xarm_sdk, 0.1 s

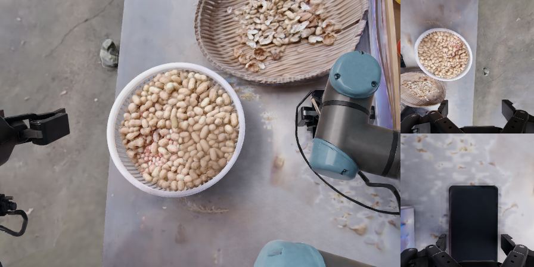R 467 -197 10, 0 0 -100, 0 100 0, 88. L 372 268 426, 48 -1 -88, -1 100 -2, 88. Camera 197 -59 1021, 24 14 -96, 3 -99 -14
right.set_servo_cartesian([466.8, -196.6, 10.1, -180.0, -0.1, 179.9])
right.set_gripper_position(850)
left.set_servo_cartesian([372.1, 267.9, 426.3, -178.9, 28.7, -179.1])
left.set_gripper_position(850)

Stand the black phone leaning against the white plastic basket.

right.set_servo_cartesian([466.5, -196.7, 6.1, -180.0, -0.1, 179.9])
